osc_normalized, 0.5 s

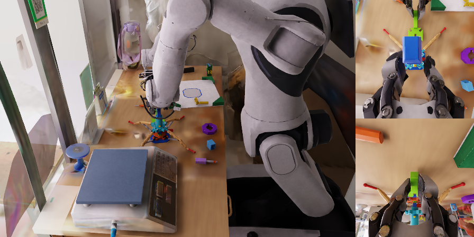R 429 -172 28, -5 21 -98, -98 -21 0, 14. L 391 7 161, 16 -69 -71, -97 -22 0, 32. Camera 245 1013 825, 6 -81 -58, -100 -7 0

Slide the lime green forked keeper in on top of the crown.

[-0.008, 0.102, 0.011, 0.003, 0.003, 0.017, 1.00, 0.010, -0.047, -0.053, 0.000, 0.000, 0.000, 0.54]
